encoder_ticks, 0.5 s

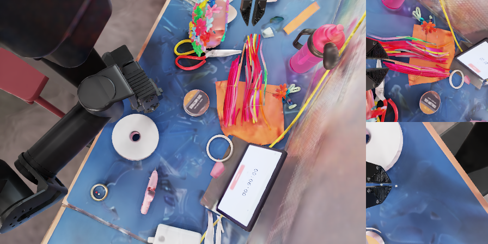R joints -3 -32 71 -117 81 16 85, 119 -39 54, 1 0 -100, 56 83 0, 3. L joints 33 42 18 -126 -5 29 -66, 294 291 185, 24 -51 -82, -90 -43 0, 14. Camera 296 -177 875, -8 16 -98, 91 42 0
2017,1683,2854,717,2967,2235,3020,3,2421,2520,2250,615,1988,2384,1298,14

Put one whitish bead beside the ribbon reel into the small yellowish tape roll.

2099,1573,2762,631,2916,2358,2970,1,2421,2520,2250,615,1988,2384,1298,15
